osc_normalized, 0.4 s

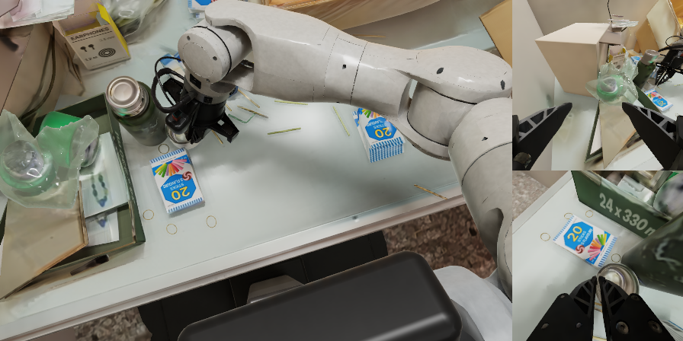R 349 50 46, -23 36 -91, 84 54 0, 5. L 250 416 229, 75 -29 -59, -37 -93 0, 82. Camera 110 13 890, 17 -6 -98, -32 -95 0

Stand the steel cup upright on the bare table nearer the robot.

[-0.008, -0.028, 0.074, -0.004, 0.000, -0.011, 1.00, 0.000, 0.000, 0.000, 0.000, 0.000, 0.000, -1.00]
